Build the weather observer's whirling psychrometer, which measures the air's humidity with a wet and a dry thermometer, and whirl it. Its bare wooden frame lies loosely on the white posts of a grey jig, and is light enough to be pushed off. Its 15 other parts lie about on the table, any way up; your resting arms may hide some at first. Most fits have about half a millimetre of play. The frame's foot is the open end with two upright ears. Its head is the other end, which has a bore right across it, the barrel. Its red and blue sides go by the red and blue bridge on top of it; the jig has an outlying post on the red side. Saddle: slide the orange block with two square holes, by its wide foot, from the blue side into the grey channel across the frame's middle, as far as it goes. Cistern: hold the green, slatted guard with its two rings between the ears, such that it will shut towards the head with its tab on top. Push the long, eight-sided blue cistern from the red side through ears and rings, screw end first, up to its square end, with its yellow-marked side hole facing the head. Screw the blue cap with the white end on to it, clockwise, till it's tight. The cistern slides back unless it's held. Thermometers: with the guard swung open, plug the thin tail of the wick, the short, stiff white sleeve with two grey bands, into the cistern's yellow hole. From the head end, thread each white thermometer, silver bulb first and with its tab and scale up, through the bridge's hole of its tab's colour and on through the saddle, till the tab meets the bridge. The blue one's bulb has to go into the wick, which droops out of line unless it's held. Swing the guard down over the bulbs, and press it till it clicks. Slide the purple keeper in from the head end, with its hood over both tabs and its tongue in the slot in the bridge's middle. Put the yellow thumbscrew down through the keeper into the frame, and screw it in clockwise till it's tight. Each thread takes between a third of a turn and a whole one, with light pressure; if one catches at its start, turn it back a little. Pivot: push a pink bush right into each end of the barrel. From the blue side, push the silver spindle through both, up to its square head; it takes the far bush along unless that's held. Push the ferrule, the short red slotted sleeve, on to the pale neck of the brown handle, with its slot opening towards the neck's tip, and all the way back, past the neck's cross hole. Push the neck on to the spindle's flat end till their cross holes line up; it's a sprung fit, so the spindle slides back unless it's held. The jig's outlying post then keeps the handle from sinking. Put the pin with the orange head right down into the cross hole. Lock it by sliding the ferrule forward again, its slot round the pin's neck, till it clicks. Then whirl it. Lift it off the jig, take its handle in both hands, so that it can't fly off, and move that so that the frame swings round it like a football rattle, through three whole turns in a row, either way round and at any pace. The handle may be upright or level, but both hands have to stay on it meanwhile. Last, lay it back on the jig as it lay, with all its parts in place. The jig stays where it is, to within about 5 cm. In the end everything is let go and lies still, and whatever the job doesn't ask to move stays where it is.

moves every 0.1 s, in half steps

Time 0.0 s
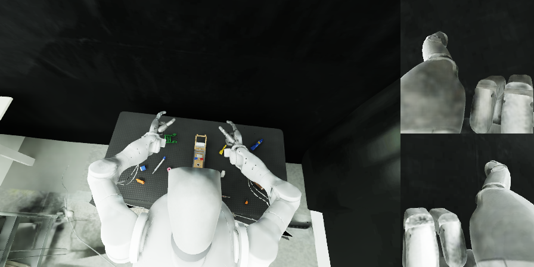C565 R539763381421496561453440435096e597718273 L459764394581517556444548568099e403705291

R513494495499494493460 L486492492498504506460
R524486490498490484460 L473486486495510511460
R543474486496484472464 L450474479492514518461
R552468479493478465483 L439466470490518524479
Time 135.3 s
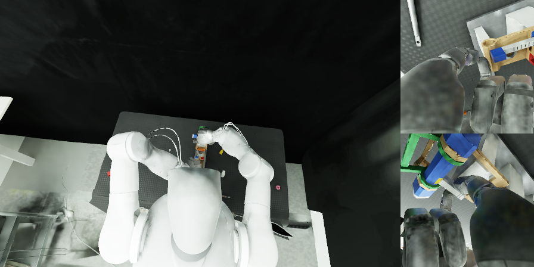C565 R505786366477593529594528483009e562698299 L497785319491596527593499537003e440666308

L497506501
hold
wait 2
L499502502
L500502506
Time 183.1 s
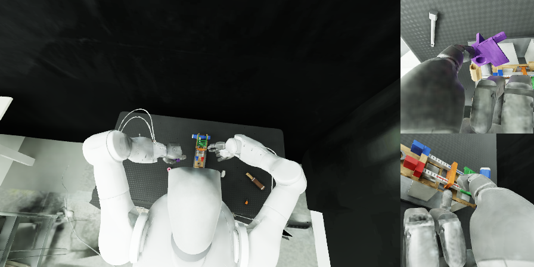C565 R519775349406534506468408520018e590687289 L476774331503600500588497548017e429655303

Re474466515 L605488483500552500490
Re471464516 L605494482501552498490
R498496504 L605498483501552498490
L582518485500542500490
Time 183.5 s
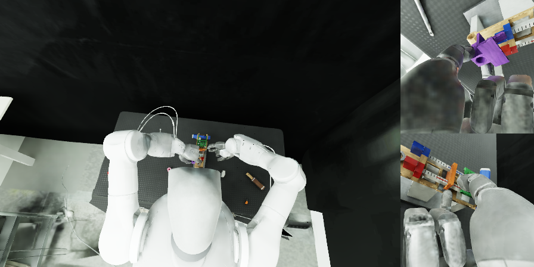C565 R518774349406534505468407520018e587683290 L498773328503600500599497513017e441659306

R504502500 L562534487500532500490e531552515
Re476472511 L533536490500516500490e506548511
Re473470512 L506532496
R499496502 L500516500
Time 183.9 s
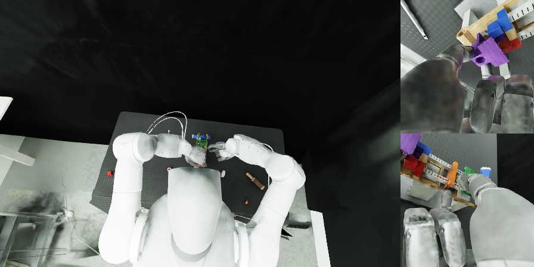C565 R519775349406534506468408520018e584680292 L504779327503600500600497503017e445667308

L500504500
hold
hold
hold
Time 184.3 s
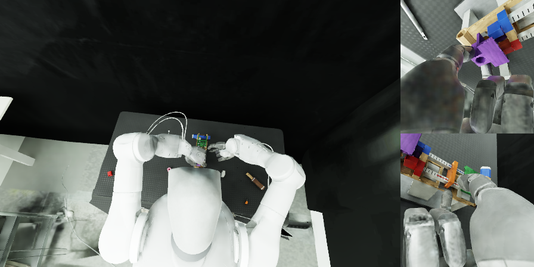C565 R519775349406534506467408520018e584680292 L504780327503600500600497503017e445667308

hold
hold
hold
hold
L500504500
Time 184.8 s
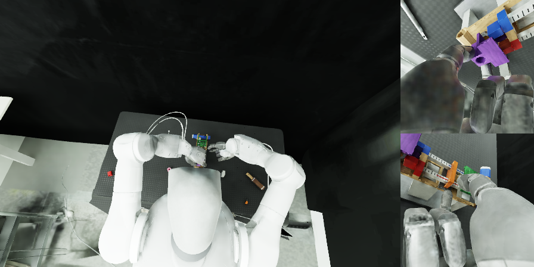C565 R519775349406534506468408520018e584680292 L504780327504600500600496503017e445667308

L502508501498502499490
L503504499
Le491506501
Le491504501
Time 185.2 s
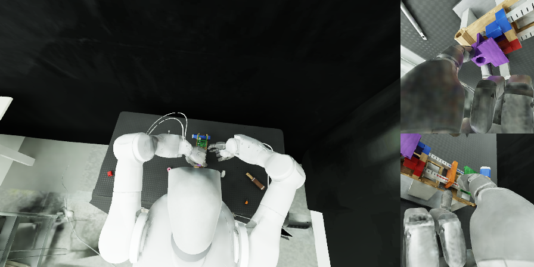C565 R519775349406534506468408520018e584679292 L504781327504600499600496501017e444669308

hold
hold
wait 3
L498504499
L498506499
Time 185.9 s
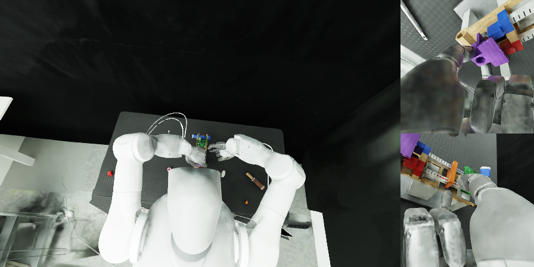C565 R519775349406534506468408520018e584679292 L504781327504600499600496502017e444669309

hold
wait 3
L500502500
L501506503
L501504503
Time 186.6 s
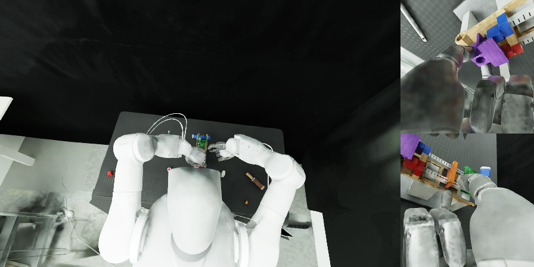C565 R519775349406534506468408520018e584679292 L504782327504600499600496502017e444670309

hold
hold
hold
L501500503
L502500510
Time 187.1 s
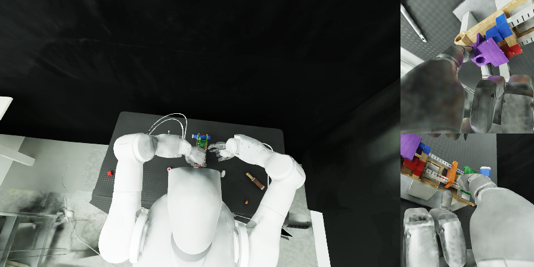C565 R519775349406534506468408520018e584679292 L504782328504600499600496502017e444670309

L501500507
hold
hold
hold
L500500504
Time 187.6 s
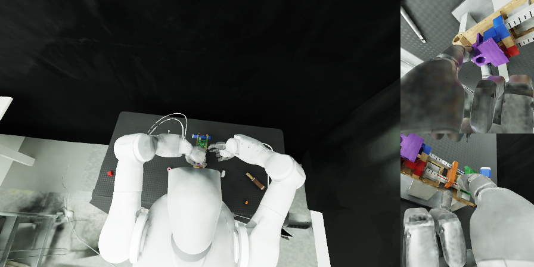C565 R519775349406534506468408520018e584679292 L504782328504600499600496502017e444671309

L500500511498502499490
L500500506
hold
hold
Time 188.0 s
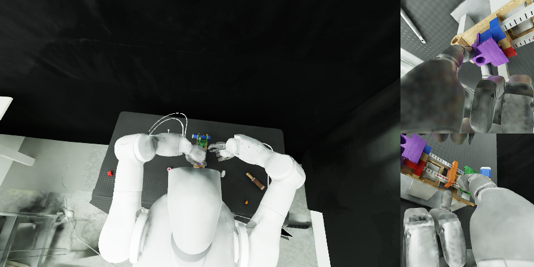C565 R519775349406534506468408520018e584679292 L504782329504600498600496500017e444671309

hold
L499500502500500500514
L500500500500500500506
L499500502500500500513
L498498504500500500508
